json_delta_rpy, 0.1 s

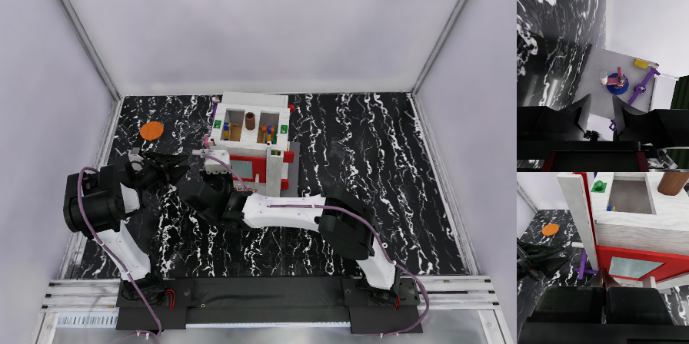R 298 126 172, 97 3 -24, 3 -100 -1, 0. L 374 258 97, 77 -59 -23, 27 -3 96, 42. Camera -183 11 959, 52 1 -86, 0 -100 -1

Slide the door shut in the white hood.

{"right": {"position": {"x": -0.1, "y": -0.3, "z": -2.7}, "rotation": {"roll": -0.4, "pitch": 0.1, "yaw": 0.0}}}
